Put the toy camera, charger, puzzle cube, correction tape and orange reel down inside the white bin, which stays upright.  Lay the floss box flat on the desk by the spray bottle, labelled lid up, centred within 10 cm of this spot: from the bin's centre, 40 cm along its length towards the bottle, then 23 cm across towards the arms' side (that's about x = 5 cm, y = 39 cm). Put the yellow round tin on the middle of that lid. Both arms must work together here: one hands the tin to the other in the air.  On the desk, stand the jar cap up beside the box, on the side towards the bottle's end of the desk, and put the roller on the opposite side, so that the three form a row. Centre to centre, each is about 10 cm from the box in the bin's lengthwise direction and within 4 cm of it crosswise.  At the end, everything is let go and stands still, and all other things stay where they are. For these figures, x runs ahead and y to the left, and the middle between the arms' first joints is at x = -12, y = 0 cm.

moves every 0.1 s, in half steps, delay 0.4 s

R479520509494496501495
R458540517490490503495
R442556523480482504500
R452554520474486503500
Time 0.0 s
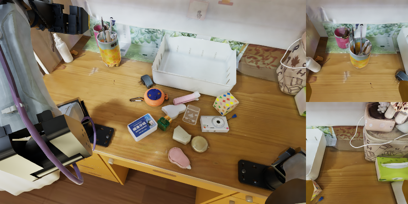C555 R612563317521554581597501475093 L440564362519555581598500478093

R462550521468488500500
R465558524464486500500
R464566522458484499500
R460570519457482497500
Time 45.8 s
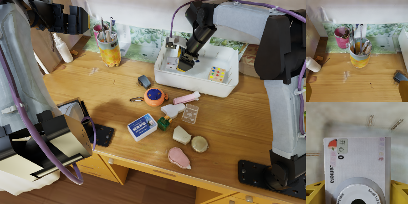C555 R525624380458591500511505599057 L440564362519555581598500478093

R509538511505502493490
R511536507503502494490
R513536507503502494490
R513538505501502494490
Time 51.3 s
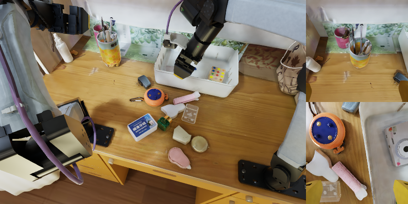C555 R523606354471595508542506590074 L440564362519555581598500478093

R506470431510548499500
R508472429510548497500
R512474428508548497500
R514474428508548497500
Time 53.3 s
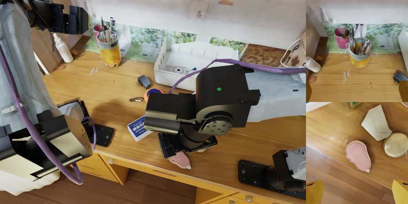C555 R519610287497599515596499527071 L440564362519555581598500478093

R508516515510502499500
R506516515510502499500
R508516515510502499500
R508516517510502499500
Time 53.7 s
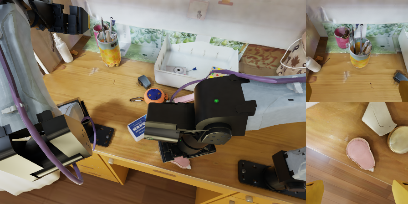C555 R518613286496599515598500522071 L440564362519555581598500478093

R508510517510502497500
R508504517510502497500
R510502517510502497500
R510500517510502497500
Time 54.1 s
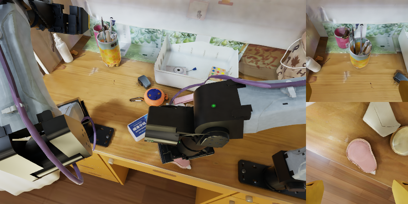C555 R518615286495599515598501522071 L440564362519555581598500478093

R512500517510502497500
R512500517510502497500
R514500516510502497500
R514498516509502495500
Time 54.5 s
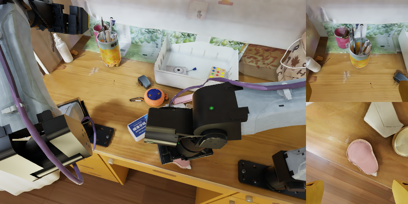C555 R518616286495599516598502522071 L440564362519555581598500478093

R514498516509502495500
R514498516510502497500
R514498516509502495500
R514498516509502495500
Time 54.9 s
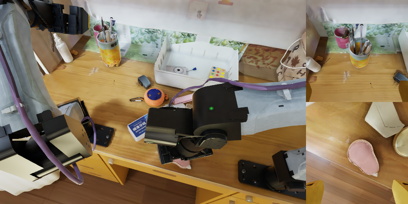C555 R517617286495599516598502522071 L440564362519555581598500478093

R514498516509502495500
R514498516509502495500
R514498516510502497500
R514498514510502497500
R511498511508502497500
R509496509506502497500
R509496507
R509496507
R509496505
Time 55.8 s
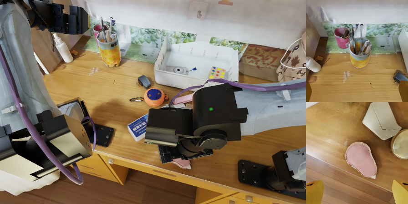C555 R518617287495598518598501522071 L440564362519555581598500478093

R509496505
R509496505
R509496505
R509496505
R509496505
R508496503
R508496501
R508496501
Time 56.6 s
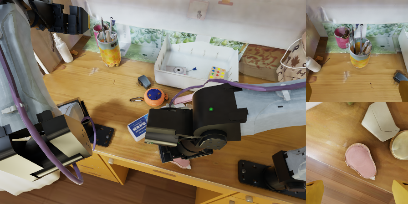C555 R518617287496598519598500521071 L440564362519555581598500478093

R506496501
R506496499
R504496500
R504496500
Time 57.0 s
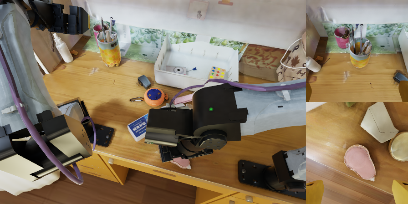C555 R518617288496598520598500521071 L440564362519555581598500478093

R500526504
R499556508
R497558508
R485566508
R475562511501498508500
